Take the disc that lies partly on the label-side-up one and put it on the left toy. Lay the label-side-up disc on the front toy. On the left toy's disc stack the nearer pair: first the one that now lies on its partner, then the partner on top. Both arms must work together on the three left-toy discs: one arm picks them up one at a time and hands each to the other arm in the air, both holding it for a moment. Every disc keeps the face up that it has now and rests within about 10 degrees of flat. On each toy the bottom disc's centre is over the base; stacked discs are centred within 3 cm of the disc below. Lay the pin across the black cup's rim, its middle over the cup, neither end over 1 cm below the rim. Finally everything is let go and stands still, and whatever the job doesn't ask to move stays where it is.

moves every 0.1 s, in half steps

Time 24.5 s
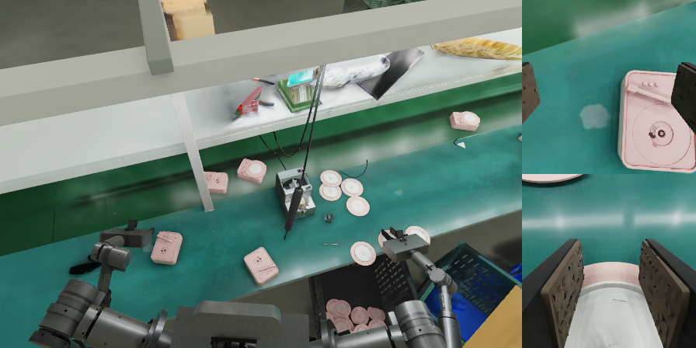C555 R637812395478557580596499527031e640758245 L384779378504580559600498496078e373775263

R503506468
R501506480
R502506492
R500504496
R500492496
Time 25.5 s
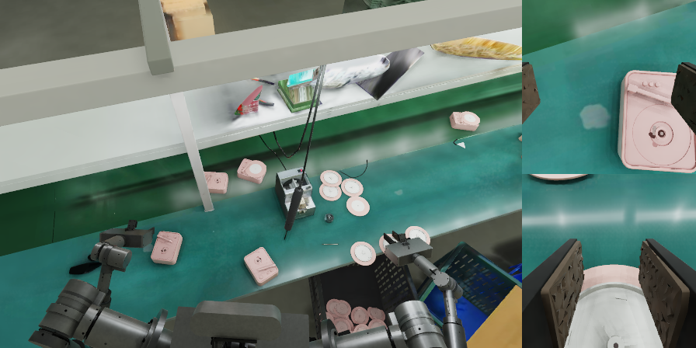C555 R637809390478558578596500527031e641755241 L384779378504580559600498496078e373775263

R507482480
R507482480
R507482480
R507482480
R507482480
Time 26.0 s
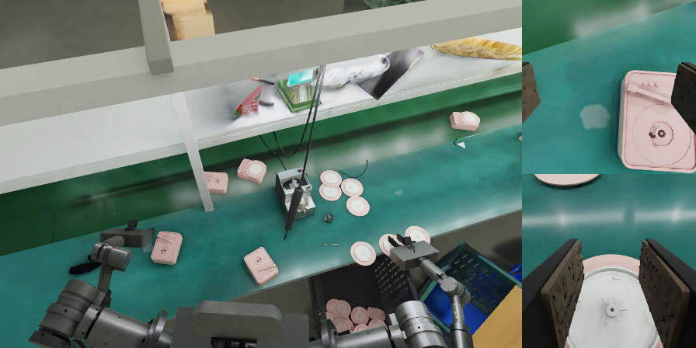C555 R639803384478558578596500527031e641751235 L384779378504580559600498496078e373775263

R507482480
R503490488
R502498496
hold
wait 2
R504498504500502502500e496506502
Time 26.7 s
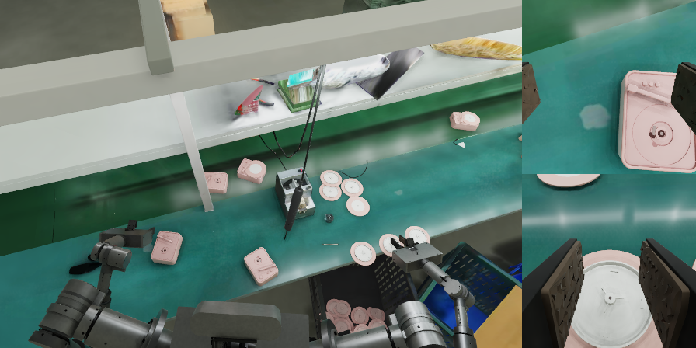C555 R640801382478558578596500527031e640751233 L384779378504580559600498496078e373775263

R519488511500508510500e482520509
R537478518503518520500e467538518
R551472520503524532500e449552528
R561474513502528542500e436562539
R562482503502532550500e424564547
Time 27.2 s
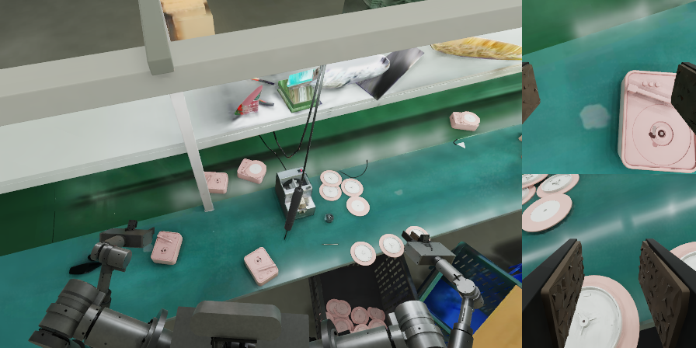C555 R653795386479551583596527507031e629761240 L384779378504580559600498496078e373775263

R555496487501534560500e412564552
R543512470501534568500e405558558
R524528459501532572500e401550559
R498544450499526576500e399542561
R475552443501522576500e402530556
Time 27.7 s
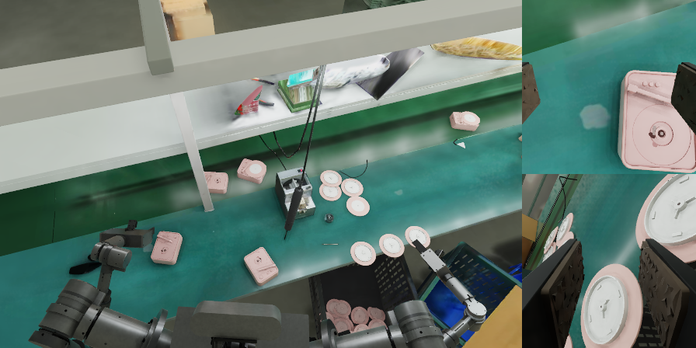C555 R659802375475536590557581483030e604775255 L384779378504580559600498496078e373775263

R457556444501518572500e408520548
R448552448501514566500e420512542
R442544457501510556500e431506533
R453532468502506540500e449502524
R471518481501504524500e471500513
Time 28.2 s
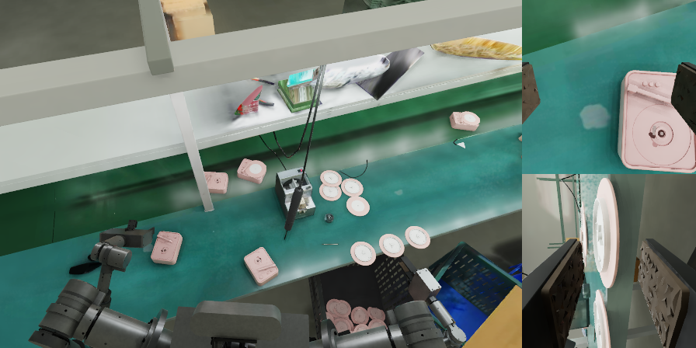C555 R647813364469522593510597480030e586778264 L384779378504580559600498496078e373775263

R488506495500502508500e488500505
hold
hold
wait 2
R497500512506500502500
R493502522512500503500
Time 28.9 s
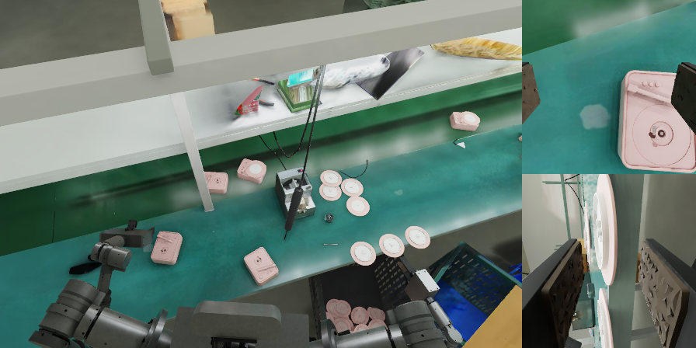C555 R645814365469518593506598483030e585778265 L384779378504580559600498496078e373775263

R491502526512500505500
R491500528512500505500
R497498516508500502500
R495500516508500504500
R493500524512500503500
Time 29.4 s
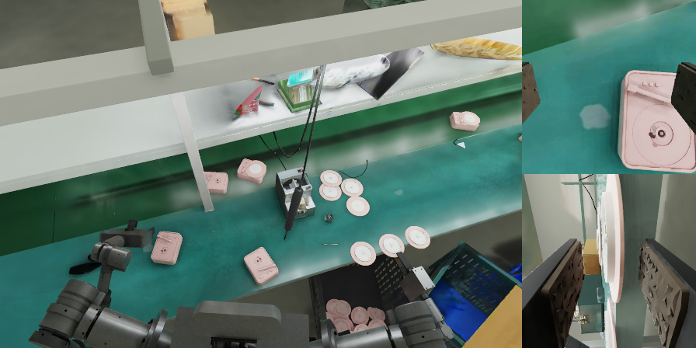C555 R643814370469507595502600493030e586778270 L384779378504580559600498496078e373775263

R491500528512500505500
R491500528512500505500
R495500518508500502500
R500500504502500500476
R500500500500500500476
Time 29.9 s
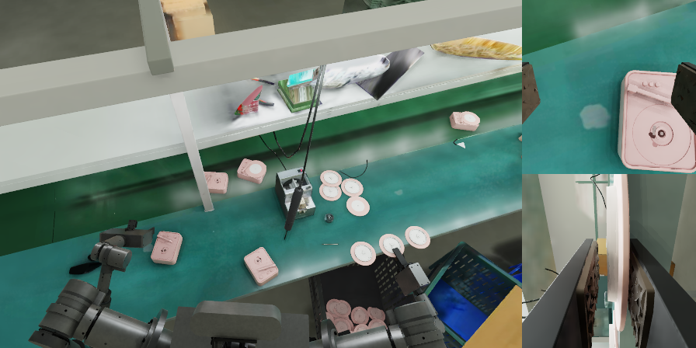C555 R641814376468500595500600500010e587778274 L384779378504580559600498496078e373775263

R500500500500500500494
hold
hold
hold
R500488500
R500476500
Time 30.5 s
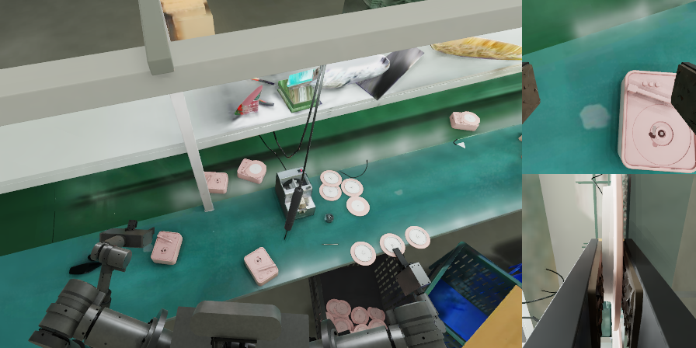C555 R642812375469500595500600500007e587778274 L384779378504580559600498496078e373775263

R500472500
R496474506
R495476512
R495478514
R495476514e498500494
